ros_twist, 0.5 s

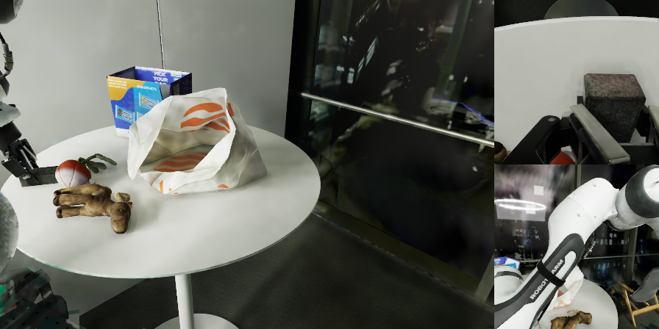R 431 455 16, 22 -25 -94, 73 68 -1, 48. Camera -59 -393 481, 82 35 -45, 41 -91 3

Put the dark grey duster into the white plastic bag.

twist: {linear: {x: 0.000, y: 0.000, z: 0.006}, angular: {x: 0.00, y: -0.01, z: 0.01}}
gripper: {position: 0.007}
